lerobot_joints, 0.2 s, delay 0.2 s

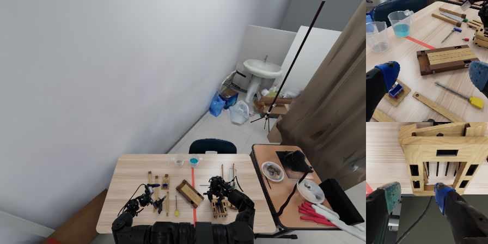R joints 51 28 -72 63 70 -30 -88, 255 -141 81, -32 -3 -95, 6 -100 1, 38. L joints -14 -69 53 68 -29 -40 -51, 280 217 185, 56 -80 -21, -82 -57 1, 81. Camera -109 75 1221, 70 2 -71, 3 -100 1
{"right_j1.pos": 51.1, "right_j2.pos": 27.6, "right_j3.pos": -72.1, "right_j4.pos": 62.7, "right_j5.pos": 69.6, "right_j6.pos": -29.9, "right_j7.pos": -88.1, "right_grip.pos": 41, "left_j1.pos": -14.3, "left_j2.pos": -69.2, "left_j3.pos": 53.3, "left_j4.pos": 67.5, "left_j5.pos": -29.0, "left_j6.pos": -39.8, "left_j7.pos": -51.2, "left_grip.pos": 87}

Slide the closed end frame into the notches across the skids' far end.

{"right_j1.pos": 49.2, "right_j2.pos": 25.0, "right_j3.pos": -72.0, "right_j4.pos": 58.3, "right_j5.pos": 69.9, "right_j6.pos": -28.0, "right_j7.pos": -85.3, "right_grip.pos": 41, "left_j1.pos": -14.3, "left_j2.pos": -69.2, "left_j3.pos": 53.4, "left_j4.pos": 67.5, "left_j5.pos": -29.0, "left_j6.pos": -39.8, "left_j7.pos": -51.2, "left_grip.pos": 86}
